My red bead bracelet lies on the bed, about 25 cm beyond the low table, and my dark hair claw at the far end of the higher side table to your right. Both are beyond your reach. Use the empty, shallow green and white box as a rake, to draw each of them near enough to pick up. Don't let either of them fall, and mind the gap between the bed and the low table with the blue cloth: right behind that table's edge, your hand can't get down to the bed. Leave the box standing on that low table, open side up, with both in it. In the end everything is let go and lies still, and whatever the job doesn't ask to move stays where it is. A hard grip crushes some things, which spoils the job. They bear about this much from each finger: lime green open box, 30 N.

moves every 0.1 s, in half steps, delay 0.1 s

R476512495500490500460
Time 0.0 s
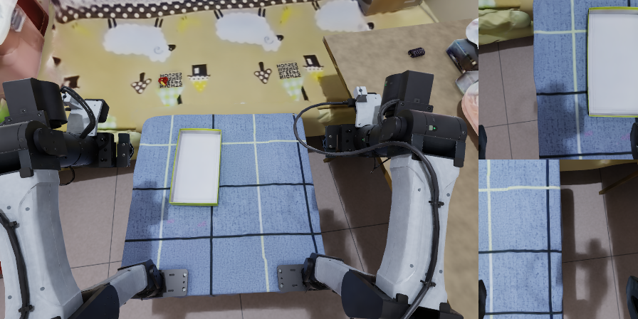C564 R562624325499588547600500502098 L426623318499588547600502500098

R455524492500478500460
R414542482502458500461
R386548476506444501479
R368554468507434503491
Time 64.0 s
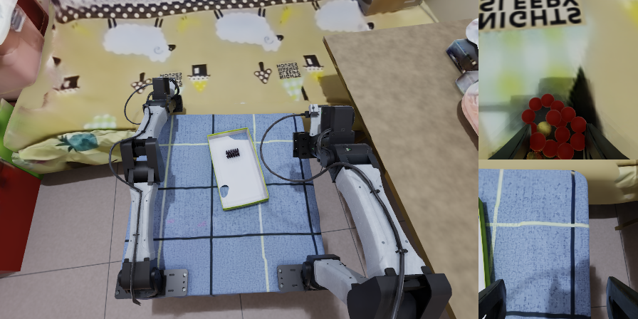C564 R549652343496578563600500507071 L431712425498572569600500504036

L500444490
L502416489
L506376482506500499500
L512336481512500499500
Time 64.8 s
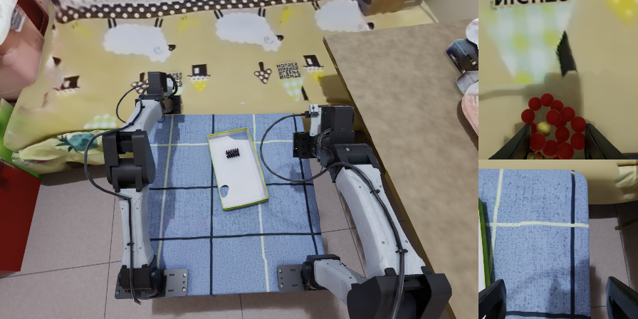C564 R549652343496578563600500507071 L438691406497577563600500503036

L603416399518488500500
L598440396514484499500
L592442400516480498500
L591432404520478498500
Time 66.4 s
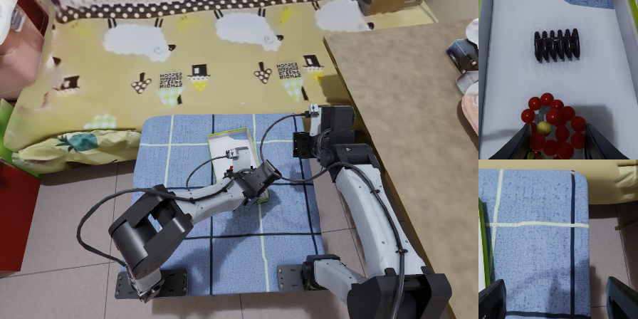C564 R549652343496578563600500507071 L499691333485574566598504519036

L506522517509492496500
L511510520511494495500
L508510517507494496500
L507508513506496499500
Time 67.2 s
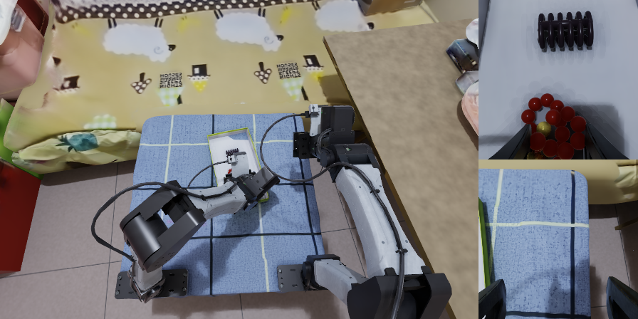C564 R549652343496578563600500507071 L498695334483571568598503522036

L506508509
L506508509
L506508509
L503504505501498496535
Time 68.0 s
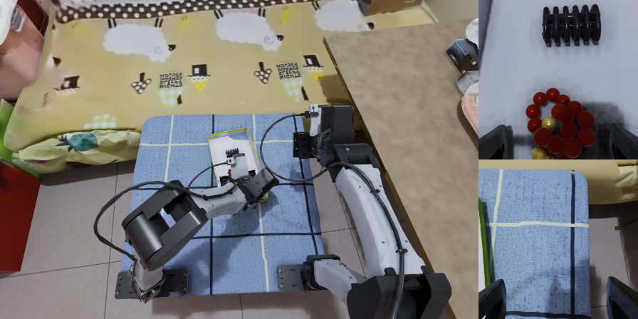C564 R549652343496578563600500507071 L496697332480572566597505523070

L528356504508500488500
L543364519516500480500
L549348520521500477500
L537346510515498482500
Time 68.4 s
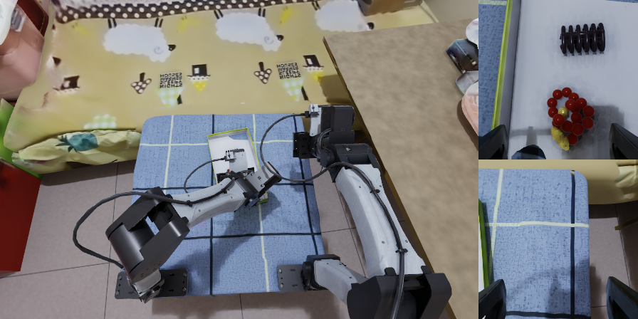C564 R549652343496578563600500507071 L495684330477574563597511522070

L533348511515498482500
L539350518520498477500
L530390516518498480500
L523424513517498484500
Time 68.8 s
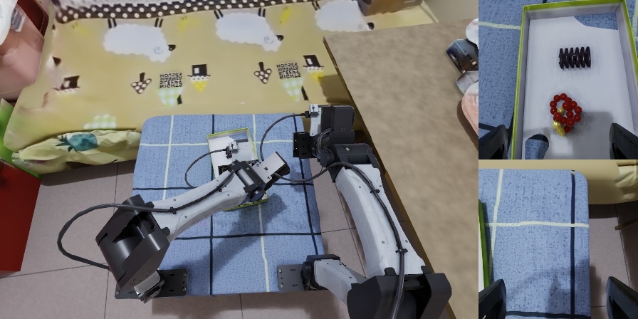C564 R549652343496578563600500507071 L497670329478574563597510523070

L519442512515498486500
L517444513513498487500
L515444513513498487500
L515444513513500487500
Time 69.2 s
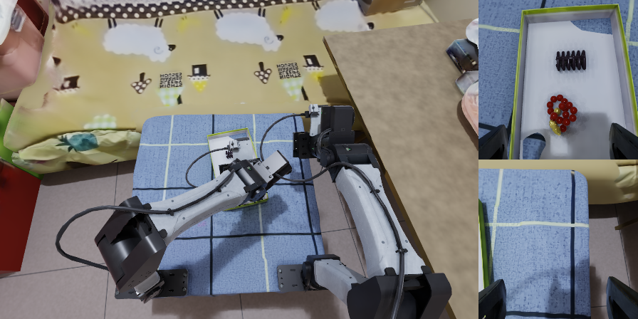C564 R549652343496578563600500507071 L498668329479574564597508523070

L513450511512500489500
L510464508508500492500
L505482505505500497500
hold
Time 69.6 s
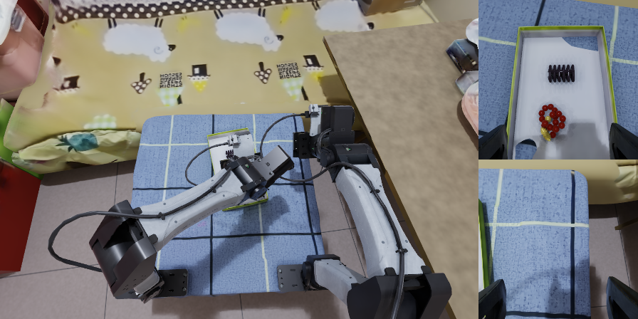C564 R549652343496578563600500507071 L500662331482572567597502524070

hold
hold
hold
hold
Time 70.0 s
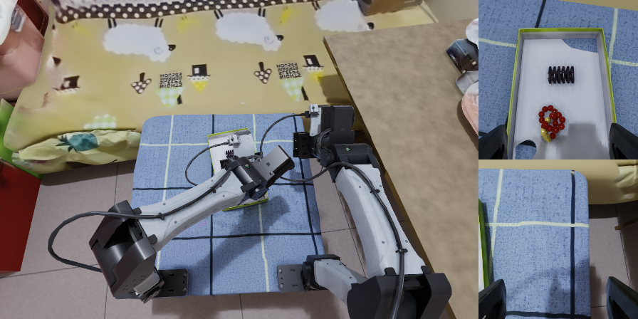C564 R549652343496578563600500507071 L500662331482571568597502524070

hold
hold
hold
hold
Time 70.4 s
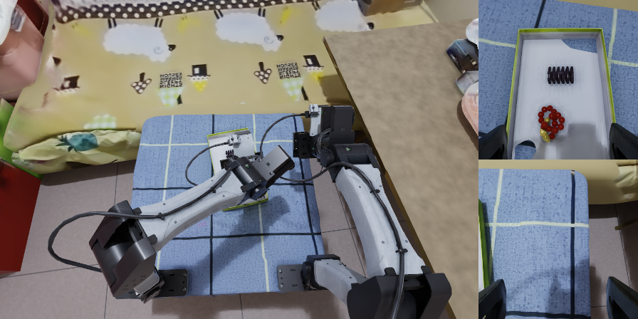C564 R549652343496578563600500507071 L500662331482571568597502524070

hold
hold
hold
hold
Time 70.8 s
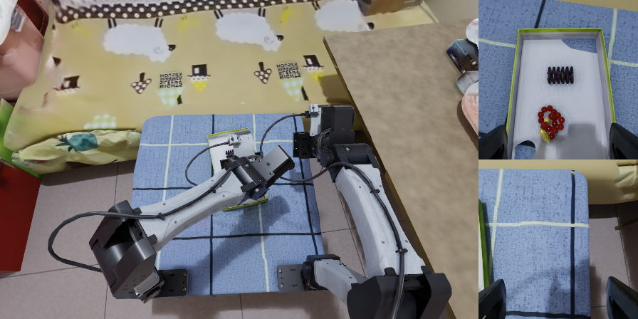C564 R549652343496578563600500507071 L500661331482571568597502524070

done
